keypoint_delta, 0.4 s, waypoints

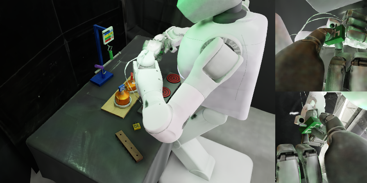R 108 612 969, -3 16 -99, 100 -5 -4, 43, tips -48 -70 200, -45 -123 199, -24 -79 95, -4 -82 90, 15 -87 80. L 109 612 962, 25 70 67, -7 -68 73, 8, tips -41 87 192, -41 104 192, -25 78 98, -4 80 93, 15 85 83. Camera 870, -1 68 73, 100 2 0

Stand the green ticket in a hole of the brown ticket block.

R500494503495501500505501500r500500500 L500497500500505494499494506i500500500m500500500r500500500
